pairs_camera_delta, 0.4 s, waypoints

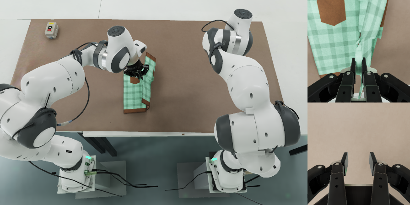R 340 -199 1135, 0 40 91, 7 91 -40, 39. L -70 -131 1133, 22 43 88, 97 -13 -18, 12. Camera 1123, 0 -41 -91

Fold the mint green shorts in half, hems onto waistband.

R: position x=+0 y=+0 z=+0 grip=-1 | L: position x=-65 y=+21 z=+20 rotation rx=+2.7 ry=+10.1 rz=-5.1 grip=-11
